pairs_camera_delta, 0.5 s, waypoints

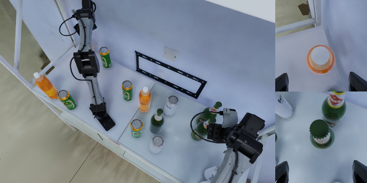R 347 164 759, 3 -3 100, 99 11 -3, 77. L -330 -375 1069, -44 -1 90, 73 -59 35, 70. Camera 1029, 0 -49 -87

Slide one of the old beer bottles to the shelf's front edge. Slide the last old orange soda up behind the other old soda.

R: position x=+4 y=-12 z=-6 rotation rx=+2.8 ry=+1.7 rz=-1.0 grip=-1 | L: position x=+0 y=-3 z=-4 rotation rx=+1.0 ry=-1.4 rz=-0.4 grip=+1
